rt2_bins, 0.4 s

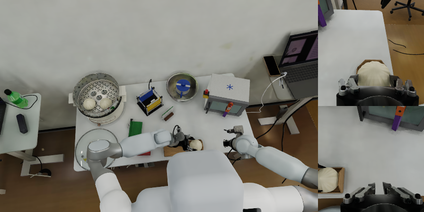R 337 -353 142, 34 -1 -94, -3 -100 0, 17. L 363 -185 53, -1 -71 -70, -100 2 0, 67. Camera 14 57 1409, 43 -3 -90, -11 -99 -2

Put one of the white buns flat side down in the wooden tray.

0 128 128 128 128 128 128 208 128 126 115 128 128 128 90
